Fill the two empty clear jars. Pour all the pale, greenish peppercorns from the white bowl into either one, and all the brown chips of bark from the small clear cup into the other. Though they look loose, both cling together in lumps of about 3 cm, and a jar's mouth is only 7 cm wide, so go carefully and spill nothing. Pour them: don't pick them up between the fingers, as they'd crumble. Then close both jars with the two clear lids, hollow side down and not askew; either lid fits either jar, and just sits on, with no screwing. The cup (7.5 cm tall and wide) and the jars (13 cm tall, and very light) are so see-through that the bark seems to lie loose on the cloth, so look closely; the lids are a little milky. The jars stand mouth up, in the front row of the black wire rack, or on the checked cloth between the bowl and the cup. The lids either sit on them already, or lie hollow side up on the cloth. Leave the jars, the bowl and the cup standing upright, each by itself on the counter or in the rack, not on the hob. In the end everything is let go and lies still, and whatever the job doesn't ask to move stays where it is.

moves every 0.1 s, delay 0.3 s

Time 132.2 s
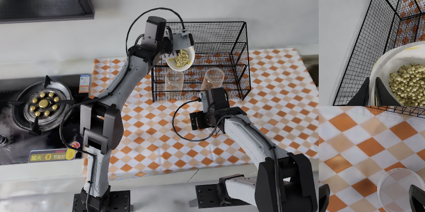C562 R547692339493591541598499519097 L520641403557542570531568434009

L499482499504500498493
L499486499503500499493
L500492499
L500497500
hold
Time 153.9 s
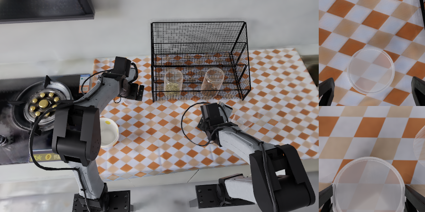C562 R561703337528583549587499450080 L467692371508592539598499482098

R503484493496500498490
R502471499
R501461505501500498490
R500456509502500498490
R501457508502499497490
R501459508502499496490
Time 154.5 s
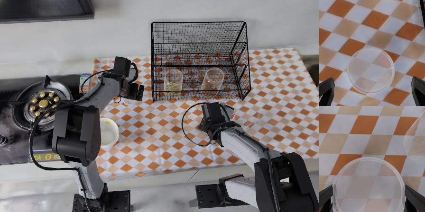C562 R562700334529584546587497450080 L467692371508592539598499482098

R501460509502499495490
R501460513502499495490
R500459517502499495490
R500460520503499495490
R501463521502499495490
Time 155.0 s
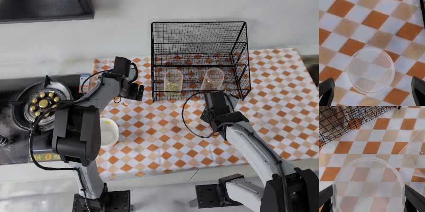C562 R561683339529581551587500450080 L467692371508592539598499482098

R501468522501499494490
R502469524501500494490
R501469527502500494490
R501469528502500495490
R501470531503500495490
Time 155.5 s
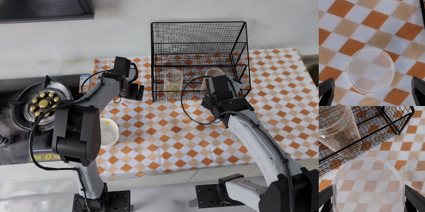C562 R560668347531577556587501451080 L467692371508592539598499482098

R500471533504500495490
R500472536505500494490
R501472538506500494490
R500475541507500494490 L500502503502500500500
R500479542509500494490 L500504507503501500500
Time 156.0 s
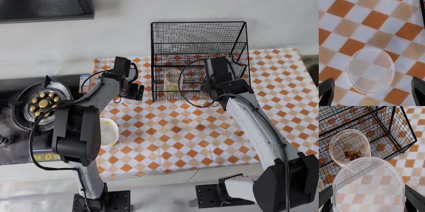C562 R559658358532574560587502451080 L467692371508592539598499482098

R501485533508501495490 L500504507503501500500
R499493529508500496490 L499512507
R498498527508500496490 L499518506
R497498525508500497490 L499518504
R498505518505500497490 L499519500
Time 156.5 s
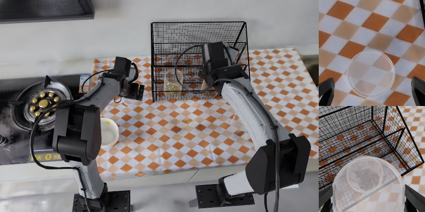C562 R557652371535568565588501452080 L467693373508591540598499482098

R500510511502500497490 L499516498
R502514507500500497490 L498514498500500500500
R502514506499500497490 L498514498
R501513506 L498514497
R501513506 L498514496499500500500
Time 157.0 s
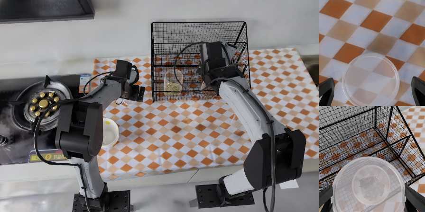C562 R557653375535564568588503452080 L467698374508591541598499481098

R501513506 L498513496
R501513506499501497490 L498513496498500500500
R501509506 L498511496
R501506506 L497509496
R501505506 L497506497
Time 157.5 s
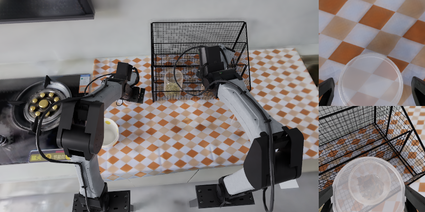C562 R557657375536565568588502452080 L467701374508591540598499481098

R501504506 L497505497
R501504506 L497505497
R501504506 L498504497
R501503505 L498504497
R500501503 L499503498
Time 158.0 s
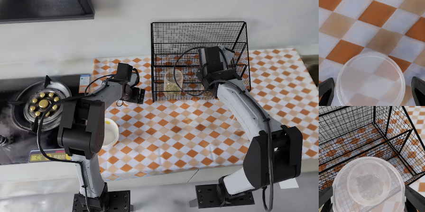C562 R557658375536565567587501452080 L467703373508592539598499481098

R500498502
R500498501
hold
hold
hold
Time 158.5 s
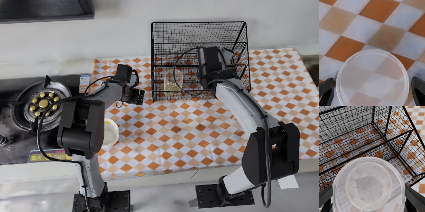C562 R558659376538564567587499451080 L466704373508592539598499482098

hold
R499502501501500501490
R498505503502500501490
R498510502
R499515500
R499517498499499500490
R500516498498499500490
R501513500497499501490
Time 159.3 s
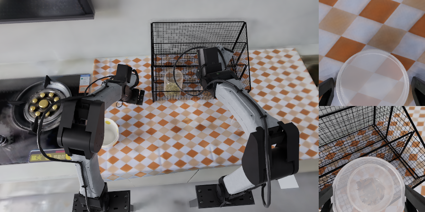C562 R558660377538563568587501451080 L466704373508592539598499481098

R502512501497500501490
R502510502496500502490
R501508503496499503490
R502506504496499503490
R502503504496499504490
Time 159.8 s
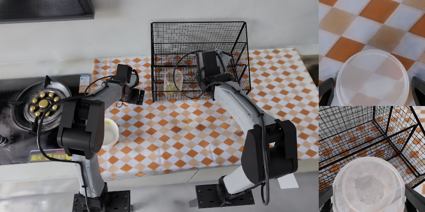C562 R558664377538564567587499451080 L466704373508592539598499481098

R501501504496499504490
R501502503496499504490
R500502503496499504490
R501503502495500504490
R500502502495500504490
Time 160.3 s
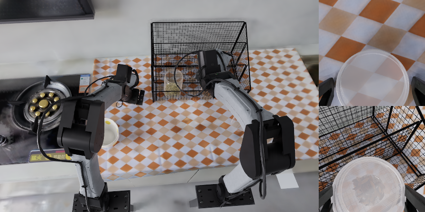C562 R559666378537567565587499451080 L466704373508592539598499481098

R500503501495499504490
R500504499495499505490
R499504498495500505490
R499504498494500505490
R499504498494500504490
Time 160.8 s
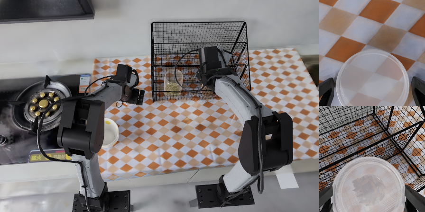C562 R559667379536569562587498451080 L466704373508592539598499481098

R500503499495500504490
R501502500496500504490
R500502500497501504490
R500501500497501504490
R499501499498500503490
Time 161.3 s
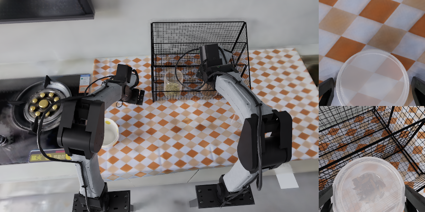C562 R559667379534572560588498452080 L466704373508592539598499481098

R499501499498500503490
R500501499499500503490
R500501499498500503490
R500501499499501503490
hold
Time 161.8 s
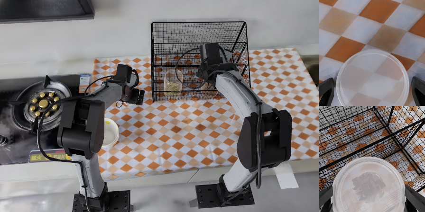C562 R559667380534573559588498452080 L466704373508592539598499481098

hold
hold
hold
R500500500500500500518 L500500500500500500460
R500500500500500500518 L500499500500500500460
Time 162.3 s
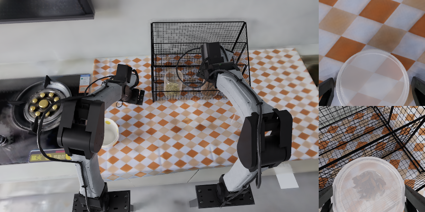C562 R559667379533575558587500451080 L466704373508592539598499481098

R500500500500500500517 L500500500500500500460
L500500500500500500460
L500500500500500500460
hold
R500497501501500498500 L499497497499500501490
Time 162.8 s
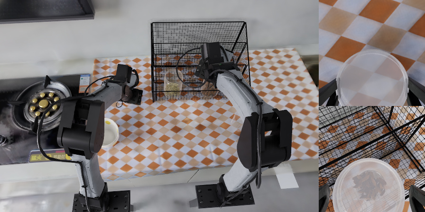C562 R559668379532575558587500451097 L466704373508592539598499481081

R500494501502499497500 L498495494497500501490
R500487501504500495500 L500485493497500501490
R501481500506500494500 L501474493
R500474496507499493500 L503460495499500500490
R497467493508496493500 L505447501503500500490
R502463487506495494500 L509439506507499499490
R509463483504494494500 L513438506508499499490
R523468481502498495500 L519442504507500499490
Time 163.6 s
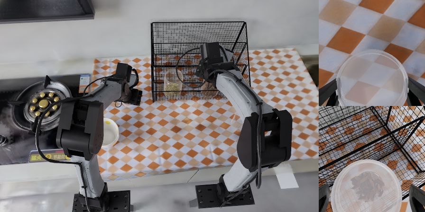C562 R559666379535574558587498451097 L466701370507594534598499482081

R532474480500500496500 L522446502506500499490
R527483484499501497500 L525448502506499499490
R513489489 L526449502507499498490
R500493493500497499500 L528450502507498498490
R496493495500496499500 L530450502507498498490
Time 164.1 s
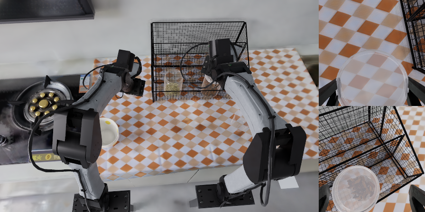C562 R565655375537569562588497452097 L471683372508591540598500480081

R496492496501497499500 L532451503508498498490
R496492496501497499500 L533454503508498499490
R497492496 L534460503507498499490
R498493497 L534465503506498499490
R499497498 L536471506506498498490
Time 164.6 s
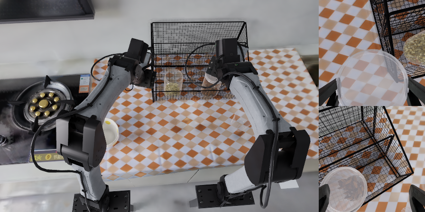C562 R568655374537570561587495452097 L484668373510588546598500478081

R499502499 L537477508506498499490
R499505500 L527485507505498499490
R500505500 L529485509507499498490
R501505500 L531484510509499497490
R501505500 L529484512509499497490
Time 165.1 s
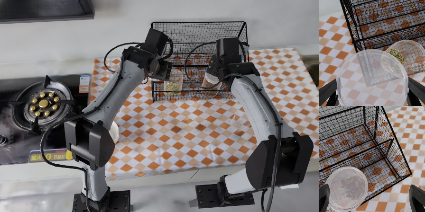C562 R568651373537569563588496453097 L497655374513584553597500476081

R501505500 L533490512510500496490
R500504500 L532494512510500495490
R500502501 L526496513510500495490
L519504509507500497490
L511511506504499499490
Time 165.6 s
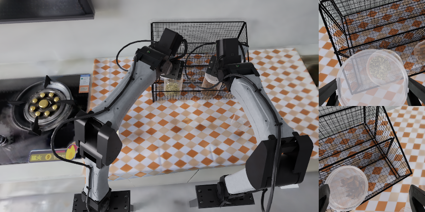C562 R567652373536569563588495454097 L509652375516580558596500474081

L507512504503499499490
L507508504503499499490
L507505503503499498490
L508500503504499498490
L507501503504499498490
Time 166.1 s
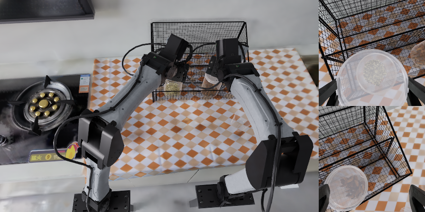C562 R567652373536569563588495454097 L513657376517579560596500472081

L507500502503499498490
L507498502504499498490
L507494503504499498490
L506493503504499498490
L506491504504499498490
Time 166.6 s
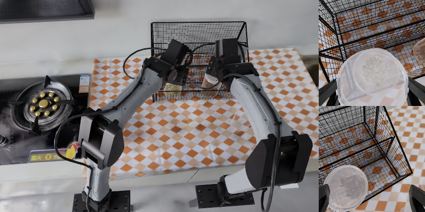C562 R567653373536569562588495454097 L513661375516579558596501472081

L505491504504499498490
L505491504504499497490
L505491503504499498490
L504493503503499498490
L502495501
L500496501
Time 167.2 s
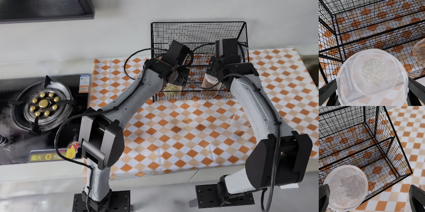C562 R567653373536569562588495454097 L514661375516579560596501472081

L499496501
L499497500
L499497500
L499497500
L499497500
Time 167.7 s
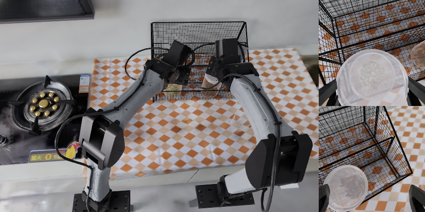C562 R567653373536569562588495454097 L515661376517577561596500473081

L499498500
L499497500
L499497500
L499498500
L499498500
L500498499
L500501499501500499490
L501505499502500499490
L500510499
L500516500
L500519499499500501490
L500520498498500501490
L499517500497500501490
L499516501497500501490
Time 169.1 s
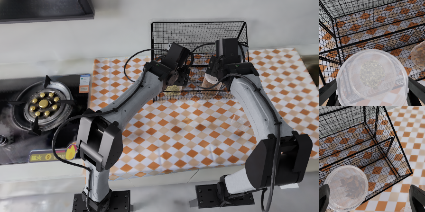C562 R567653373536569562588495454097 L514662375518576562596500473081

L499515502496500501490
L501516503495500502490
L502516504494500502490
L502518505493500502490
L501524505492500503490
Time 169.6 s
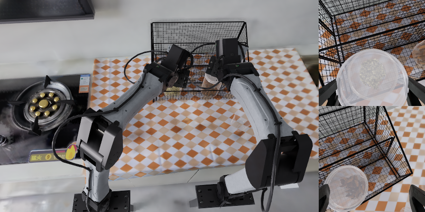C562 R567653373536569562588495454097 L514663375517577562596500473081

L501528503490500503490
L501529503490500503490
L501527502490501503490
L500526500490501503490
L500526500490501503490
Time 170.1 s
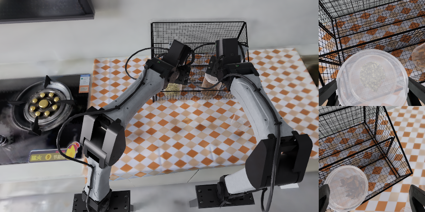C562 R567652373536569562588495454097 L515662377517578561596500474081

L500526499490501503490
L500527499490501503490
L500527498490501503490
L500527498490500503490
L501526500491500503490
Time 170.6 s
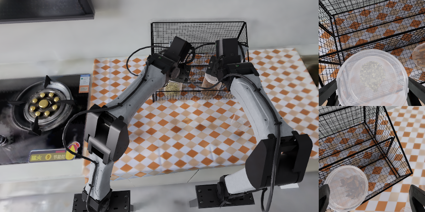C562 R567652373536569562588495454097 L515662378516580557596500473081

L501524502491500502490
L501524501492500502490
L500525500493500502490
L500525498493500502490
L500525499493501502490
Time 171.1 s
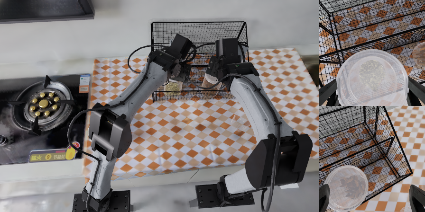C562 R567652373536569562588495454097 L515662379515582555596500474081

L500525499493501502490
L501525499494501502490
L500522499495500502490
L500514499496500501490
L500513499497500501490
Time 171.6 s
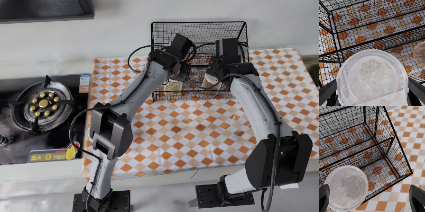C562 R567652373536569562588495454097 L515664379515584553596500474081

L499513499497500501490
L499512498497500502490
L498512498497500502490
L498512499497500502490
L498511499497500502490
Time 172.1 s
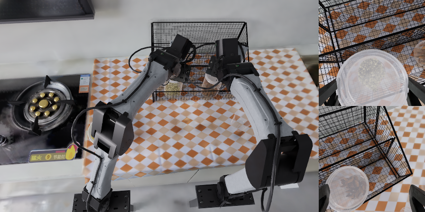C562 R567652373536569562588495454097 L516665379515584552596499473081

L498511499497500502490
L498511498497500502490
L498511497497500502490
L498511497497500502490
L498511497497500502490
L499509496497500503490
L500506494497501503490
L501500496498501502490
L502495499500501501490
L502492499502501500490
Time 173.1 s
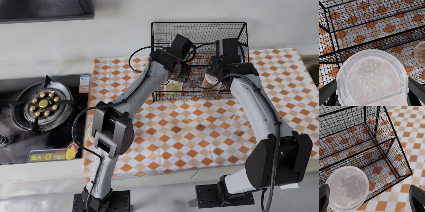C562 R567652373536569562588495454097 L516665379515584552596499473081

L503490498503501499490
L502489496504500499490
L501489495506500498490
L500490492506500498490
L498492490506500499490
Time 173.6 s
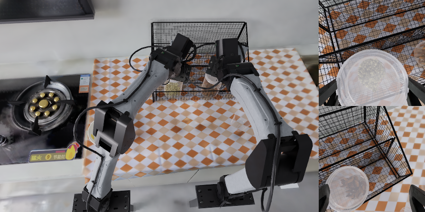C562 R567652373536569562588495454097 L516665379515585551596500473081

L498495489504500500490
L498498488503500501490
L499499488
L498501488
L498504487
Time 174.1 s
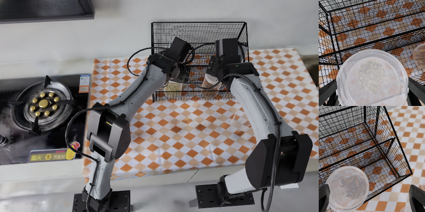C562 R567652373536569562588495454097 L516665379517581556596498474081

L498506487498501502490
L497508486497501503490
L497508486496501503490
L497508486496501503490
L497508486495501503490
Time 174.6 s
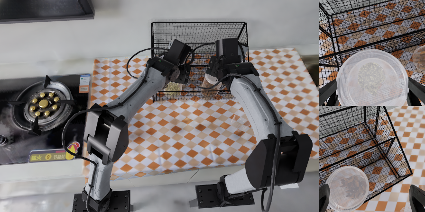C562 R567652373536569562588495454097 L516664379517578560597498474081

L497508486495501503490
L497508486495501503490
L497508486495501503490
L497508486495501503490
L497508486495501503490
L497507487496501503490
L497507487496501503490
L497507487496501503490
L497507487496501503490
L497507487496501503490
L497507487496501503490
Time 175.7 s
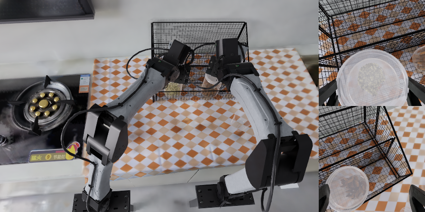C562 R567652373536569562588495454097 L516664379518578560597498474081

L498507487495501503490
L498507487495501503490
L498507487495501503490
L497507488495501503490
L497504492496501504490
L497501496497501504490
L497497497498501504490
L499494499499501503490
L499488499
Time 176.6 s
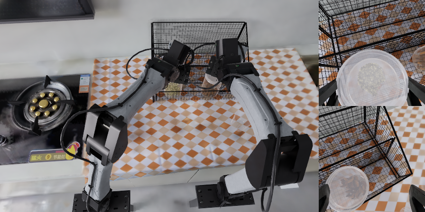C562 R567652373536569562588495454097 L515664379517578560597498474081

L500483501502501501490
L501479500504501500490
L503474500506501499490
L502473498507500498490
L502473496508500498490
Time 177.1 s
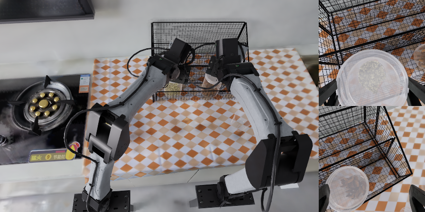C562 R567652373536569562588495454097 L515665379516580557597500474081

L501475493507501498490
L500476491507501498490
L500478491506501498490
L500480491506501498490
L500483489504501499490
L500484489503501499490
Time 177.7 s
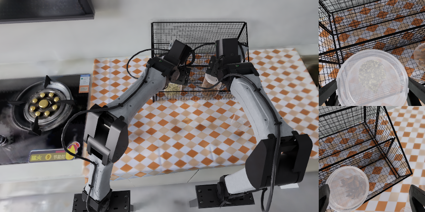C562 R567652373536569562588495454097 L515665378516579559597500474081

L500484489
L500484489
L501484490
L501484490
L501484490
